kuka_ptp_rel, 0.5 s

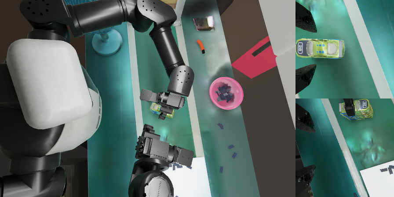R joints -137 -52 132 -136 156 3 -67, 257 -135 289, -20 7 -98, -33 -95 0, 74. L joints -84 23 -102 -87 -19 -39 -73, 373 18 120, -6 3 -100, 32 95 1, 73. Camera 284 -103 948, 1 21 -98, 100 -5 0

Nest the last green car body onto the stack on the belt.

R: GRIP(74.2)
L: PTP_REL {A1 -3.65, A2 1.32, A3 1.53, A4 -3.00, A5 5.48, A6 0.23, A7 -3.98}
L: GRIP(73.7)
